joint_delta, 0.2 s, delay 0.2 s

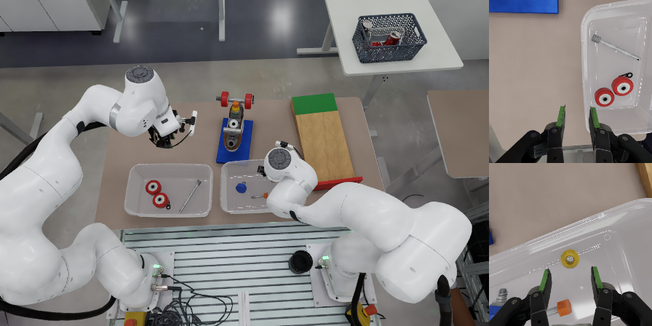R joints 12 -22 35 -158 -1 146 67, 318 -148 60, 23 -8 -97, -31 -95 0, 52. L joints -48 -27 20 -129 9 104 70, 391 239 254, 0 0 -100, -99 15 0, 32. Camera -146 5 1179, 43 -3 -90, -5 -100 1

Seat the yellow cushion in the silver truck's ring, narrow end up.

R489544490519499495483499 L501499499499502500499501
